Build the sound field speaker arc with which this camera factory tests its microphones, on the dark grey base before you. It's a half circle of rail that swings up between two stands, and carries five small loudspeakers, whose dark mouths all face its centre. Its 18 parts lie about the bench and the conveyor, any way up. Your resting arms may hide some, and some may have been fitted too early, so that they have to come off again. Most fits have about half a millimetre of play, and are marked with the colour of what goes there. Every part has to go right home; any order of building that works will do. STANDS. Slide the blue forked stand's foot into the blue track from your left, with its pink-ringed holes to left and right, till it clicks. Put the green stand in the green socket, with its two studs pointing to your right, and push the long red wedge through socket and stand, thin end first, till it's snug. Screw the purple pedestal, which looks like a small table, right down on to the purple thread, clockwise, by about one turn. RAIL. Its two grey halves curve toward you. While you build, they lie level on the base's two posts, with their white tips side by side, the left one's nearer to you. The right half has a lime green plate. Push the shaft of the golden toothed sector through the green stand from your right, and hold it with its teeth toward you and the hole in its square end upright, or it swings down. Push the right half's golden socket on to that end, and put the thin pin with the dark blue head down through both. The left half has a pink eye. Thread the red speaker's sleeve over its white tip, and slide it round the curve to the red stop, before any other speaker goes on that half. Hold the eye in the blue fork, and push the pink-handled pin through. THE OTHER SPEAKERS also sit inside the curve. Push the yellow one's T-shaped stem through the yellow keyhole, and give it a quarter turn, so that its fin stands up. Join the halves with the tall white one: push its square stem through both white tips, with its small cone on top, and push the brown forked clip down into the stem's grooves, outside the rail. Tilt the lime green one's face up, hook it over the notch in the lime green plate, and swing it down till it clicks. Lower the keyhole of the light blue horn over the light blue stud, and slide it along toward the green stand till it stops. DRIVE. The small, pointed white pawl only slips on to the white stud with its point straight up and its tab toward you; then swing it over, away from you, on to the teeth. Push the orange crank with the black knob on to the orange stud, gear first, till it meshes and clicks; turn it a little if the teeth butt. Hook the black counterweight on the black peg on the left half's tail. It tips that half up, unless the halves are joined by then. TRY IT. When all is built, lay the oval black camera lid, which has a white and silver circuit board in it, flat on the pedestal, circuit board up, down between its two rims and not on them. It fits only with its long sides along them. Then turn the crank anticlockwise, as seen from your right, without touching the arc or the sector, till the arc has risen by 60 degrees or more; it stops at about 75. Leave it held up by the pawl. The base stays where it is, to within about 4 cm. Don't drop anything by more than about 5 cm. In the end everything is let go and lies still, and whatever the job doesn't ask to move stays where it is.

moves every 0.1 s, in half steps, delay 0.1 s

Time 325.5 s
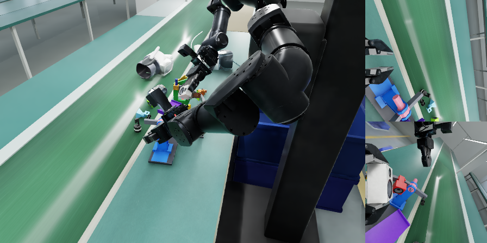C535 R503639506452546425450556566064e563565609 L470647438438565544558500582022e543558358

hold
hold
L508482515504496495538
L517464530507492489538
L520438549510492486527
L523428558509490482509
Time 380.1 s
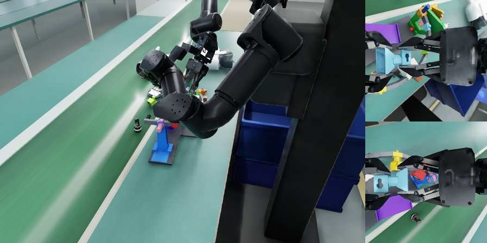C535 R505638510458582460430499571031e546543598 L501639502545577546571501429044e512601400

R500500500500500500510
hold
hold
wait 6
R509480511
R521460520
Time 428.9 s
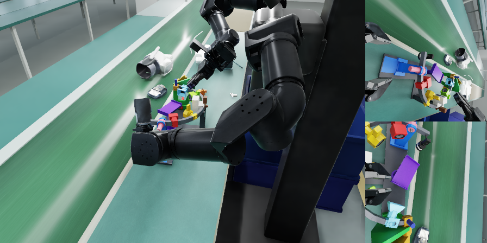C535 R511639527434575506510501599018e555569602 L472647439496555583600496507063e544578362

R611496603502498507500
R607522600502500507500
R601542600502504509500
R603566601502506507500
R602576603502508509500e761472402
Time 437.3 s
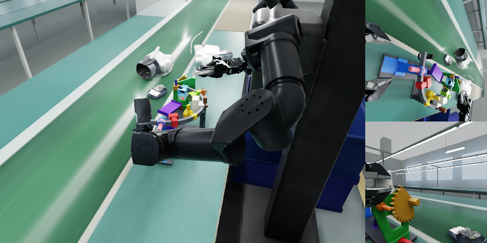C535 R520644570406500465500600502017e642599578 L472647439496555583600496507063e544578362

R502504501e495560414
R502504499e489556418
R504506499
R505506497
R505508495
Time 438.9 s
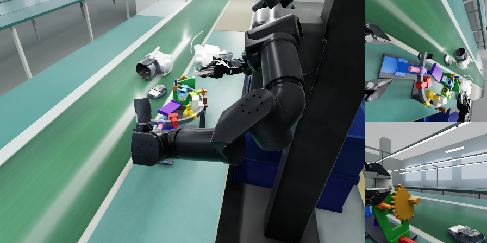C535 R521644571406501466500600501017e641610564 L472647439496555583600496507063e544578362

R498498491
R497498487
R499500489
R499502489
R499500489
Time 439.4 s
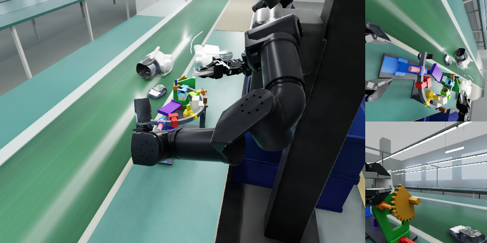C535 R520644570406500466500600501017e640610563 L472647439496555583600496507063e544578362

R499500487
R499500487
R500500485
R498500483
R498500479
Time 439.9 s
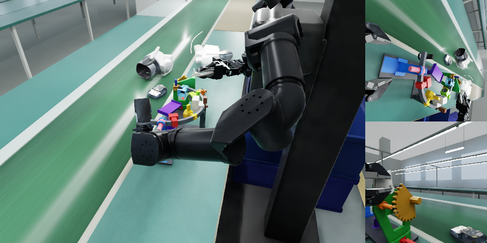C535 R520645568406500466500600501017e641610562 L472647439496555583600496507063e544578362

R496500476
R500500500500500500490
R500500500
hold
hold
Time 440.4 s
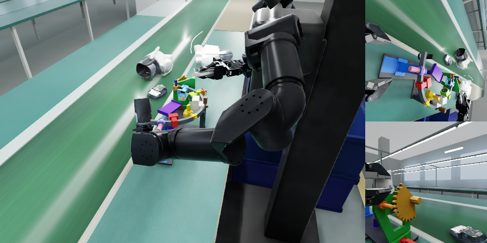C535 R520645568405500467500600502017e641610561 L472647439496555583600496507063e544578362

hold
R499500502
R500500508
R501500513498496499490
R503500513
R502500509
hold
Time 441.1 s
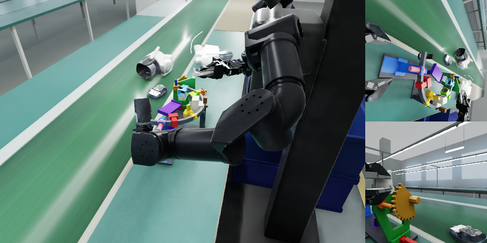C535 R520645570406500466500600501017e640610563 L472647439496555583600496507063e544578362

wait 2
R499498498
R497498495
R498498493
R498498491
R499500489
R499500487
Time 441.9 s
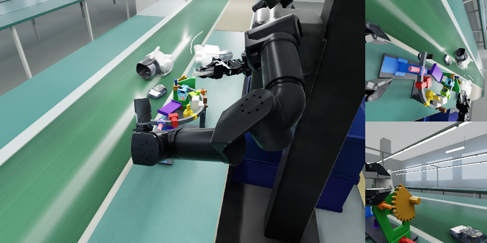C535 R520644569406500465500600501017e640610563 L472647439496555583600496507063e544578362

R498502485
R498502483
R498500479
R500500500
R500500500500500500490
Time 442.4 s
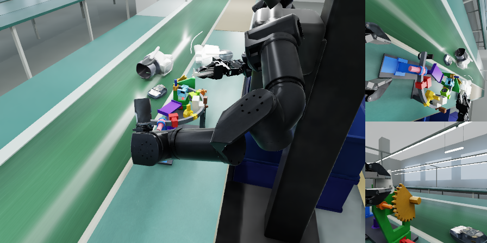C535 R520644568406500467500600501017e641610562 L472647439496555583600496507063e544578362

hold
hold
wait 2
R501500502
R502500509
R503502511500498500490
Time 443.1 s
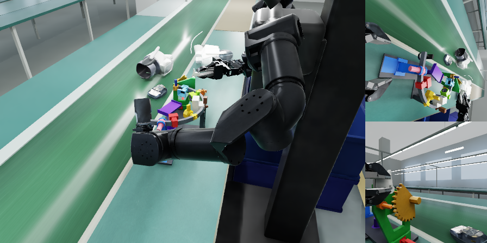C535 R520645569406500467500600501017e641610562 L472647439496555583600496507063e544578362

R502500509
R501500504
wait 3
R501502498
R502504499
R501504496
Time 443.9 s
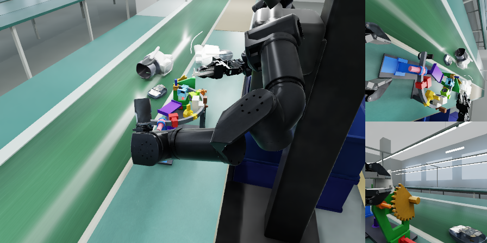C535 R520645570406500466500600501017e640610563 L472647439496555583600496507063e544578362

R500502494
R501502490
R499500489
R499502489
R499500489
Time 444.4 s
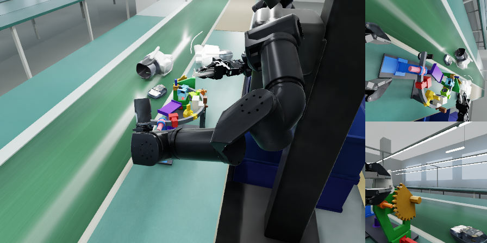C535 R520645569406500466500600501017e640610563 L472647439496555583600496507063e544578362

R498500485
R499502481
R498502479
R500500500500500500490
hold
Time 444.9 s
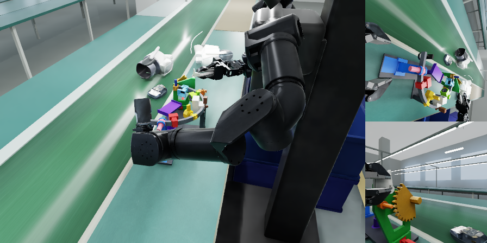C535 R520645568406500467499600502017e641610561 L472647439496555583600496507063e544578362

hold
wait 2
R501500504
R502502509
R503502513
R501500511501500498490
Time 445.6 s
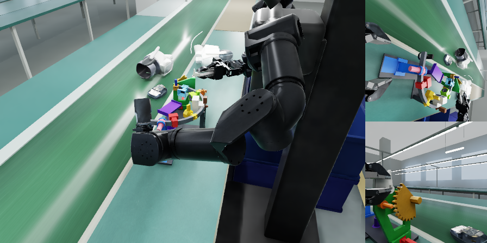C535 R520645569406500466500600501017e641610562 L472647439496555583600496507063e544578362

R500500506
R501500504
hold
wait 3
R499498502499498502490
R498498501
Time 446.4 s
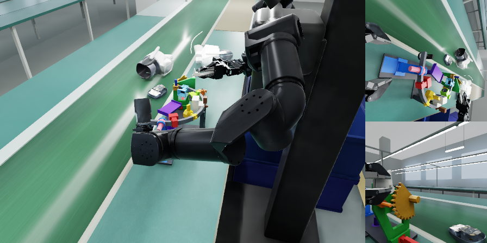C535 R520645570406501466500600502017e640610563 L472647439496555583600496507063e544578362

R497500497
R498500493
R498500491
R498500491
R499500489
